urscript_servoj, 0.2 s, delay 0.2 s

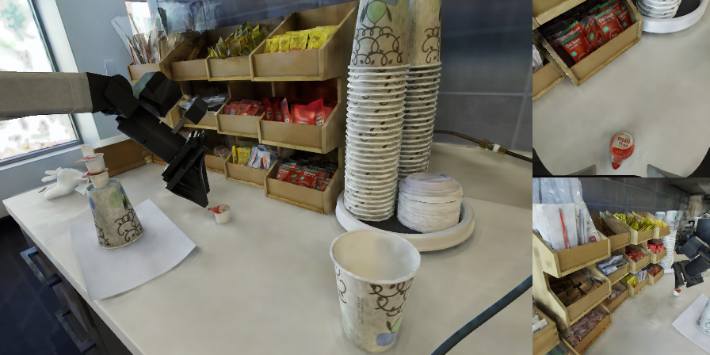R joints 3 121 112 -48 28 36, 509 -35 65, 51 -45 -73, -66 -75 -1, 55. Camera 206 -502 320, 67 63 -39, 66 -75 -10
servoj([0.0442, 2.1067, 1.9631, -0.8359, 0.4920, 0.6204])
rq_move(65)

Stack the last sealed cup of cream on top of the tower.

servoj([0.0140, 2.1539, 1.9540, -0.7609, 0.4671, 0.5913])
rq_move(68)
